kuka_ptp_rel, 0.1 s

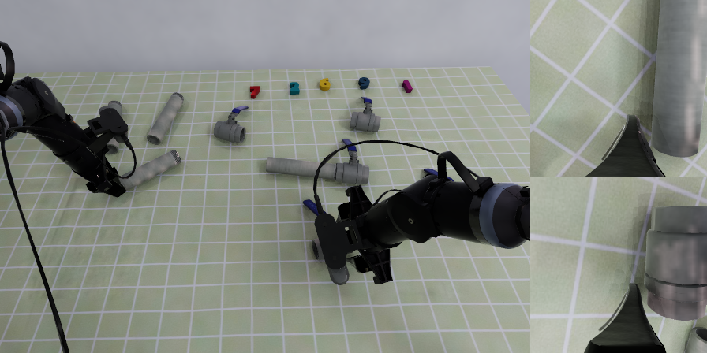R joints 31 102 -50 4 23 -75, 300 -96 31, 34 19 -92, 90 21 37, 55. L joints 10 122 -94 -16 61 72, 441 338 34, 12 -17 -98, -81 -58 0, 53. Camera 32 38 551, 62 0 -78, -2 -100 -2

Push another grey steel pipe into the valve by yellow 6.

R: PTP_REL {A1 0.31, A2 0.53, A3 -0.68, A4 -0.73, A5 0.94, A6 0.63}
R: GRIP(55.1)
L: PTP_REL {A1 -0.12, A2 0.22, A3 0.08, A4 -0.04, A5 -0.33, A6 -0.02}
L: GRIP(54.2)
